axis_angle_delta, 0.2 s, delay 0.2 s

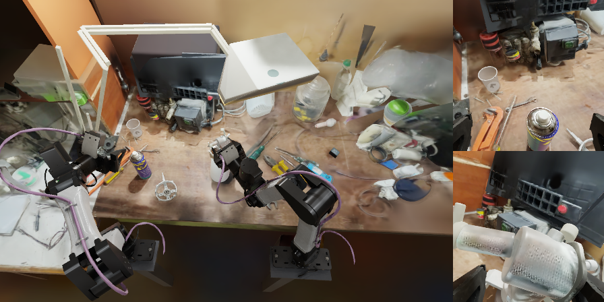R 351 -9 209, 82 57 3, 54 -79 29, 61. L 273 357 276, 87 -29 -40, -32 -95 -2, 89. Camera -187 -48 986, 55 2 -84, 5 -100 1

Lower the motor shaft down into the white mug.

right position: -0.4 -0.6 -0.8; rotation: 0.26 -0.37 -0.89 0.5; gripper: 4.0
left rotation: -0.71 0.17 -0.68 0.1; gripper: 9.0
